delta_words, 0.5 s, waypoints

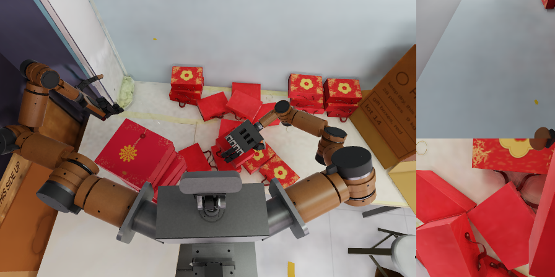R 156 1385 549, 9 96 25, 100 -9 0, 102, tips -83 -46 166, -153 -177 136, -125 -197 138, -37 -90 44, -19 -109 34. L -497 1099 756, 57 -8 82, 62 70 -35, 151, tips -95 46 167, -184 208 114, -160 232 111, -37 90 42, -18 109 35. Camera 1569, -2 92 40, 100 2 0

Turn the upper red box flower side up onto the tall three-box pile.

R left 37 up 40 away 40 tipnear 21 cw 25 tipleft 2 close 4t500500500i500500500r500500499l500500500 L right 51 away 12 tipaway 7 cw 12 tipleft 14t500500500i500500500m501500501r500500500l500500500
